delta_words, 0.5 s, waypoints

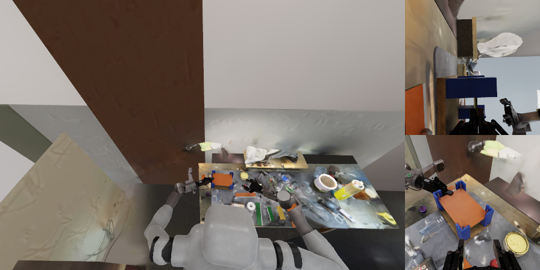R 284 1036 458, -63 51 58, 67 -1 74, 44. L 68 1143 544, 94 -1 34, -1 -100 -1, 3. Camera 1197, -1 76 65, 100 1 0

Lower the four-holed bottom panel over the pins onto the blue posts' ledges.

R right 0 tipaway 0 close 1 L down 1 tipaway 0 open 15
